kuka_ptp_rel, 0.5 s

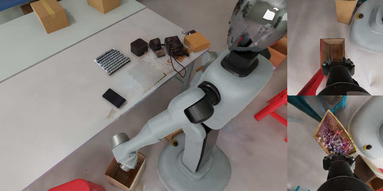R joints -28 73 -108 46 -96 -1 -7, 297 -179 -403, 19 19 -96, -77 63 -3, 3. L joints 37 -35 86 -64 -36 0 -2, 207 426 -333, 17 -11 -98, -94 -33 -12, 49. Camera -152 625 1105, 42 -39 -82, -68 -74 0

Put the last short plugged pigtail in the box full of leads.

R: PTP_REL {A1 -8.83, A2 6.06, A3 2.06, A4 -18.73, A5 2.02, A6 -2.13, A7 5.90}
L: GRIP(49.6)
